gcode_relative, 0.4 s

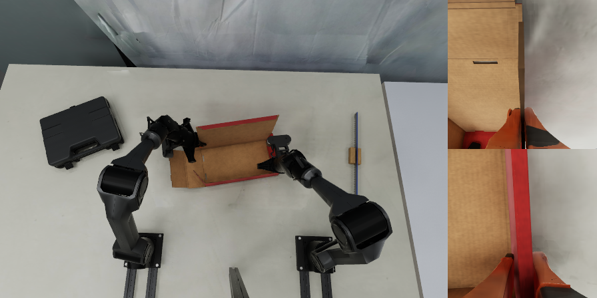R 302 -169 45, 23 3 -97, 11 -99 0, 15. L 370 108 65, 9 -58 -81, 98 18 -1, 2. Camera 60 22 971, 31 0 -95, 2 -100 0

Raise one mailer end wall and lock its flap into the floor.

T1 G91 G1 X0.3 Y-0.2 Z0.4 A-0.4 B0.1 C0.7 S0.0
T2 G91 G1 X0.2 Y-0.2 Z0.0 A0.0 B0.2 C0.2 S0.0
